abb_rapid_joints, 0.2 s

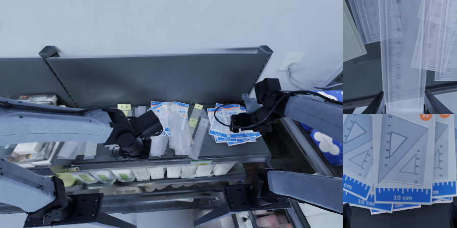R joints -6 67 39 -43 -1 -5, 237 -330 82, 32 -1 -95, -1 -100 1, 94. L joints -59 89 48 -40 -9 -50, 166 86 41, 22 -5 -97, -14 -99 2, 38. Camera -89 -1 573, 64 -6 -77, -6 -100 3
T_ROB_R: MoveAbsJ [-5.5,66.6,38.7,-43.3,-1.0,-4.8], vmax, fine, tool0;
T_ROB_R: g_MoveTo 94.2;
T_ROB_L: MoveAbsJ [-59.1,89.1,47.8,-39.6,-9.2,-50.1], vmax, fine, tool0;
T_ROB_L: g_MoveTo 38.1;

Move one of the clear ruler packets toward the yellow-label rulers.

T_ROB_R: MoveAbsJ [-5.4,66.8,38.9,-43.5,-1.4,-4.9], vmax, fine, tool0;
T_ROB_R: g_MoveTo 94.4;
T_ROB_L: MoveAbsJ [-58.5,87.8,49.0,-42.1,-9.3,-50.6], vmax, fine, tool0;
T_ROB_L: g_MoveTo 27.3;
